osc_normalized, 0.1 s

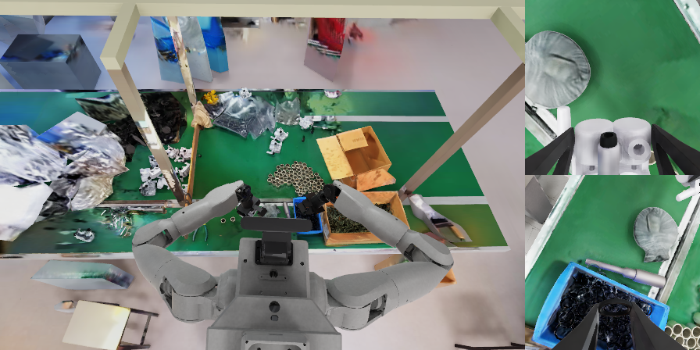R 446 -168 175, -10 48 -87, 86 48 16, 27. L 451 84 105, -14 -21 -97, -82 57 0, 66. Camera -108 38 1422, 51 0 -86, 3 -100 2

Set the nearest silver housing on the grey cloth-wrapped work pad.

[-0.014, 0.025, 0.037, 0.073, 0.037, -0.028, 0.56, -0.108, -0.006, -0.017, 0.007, 0.001, -0.091, 0.45]
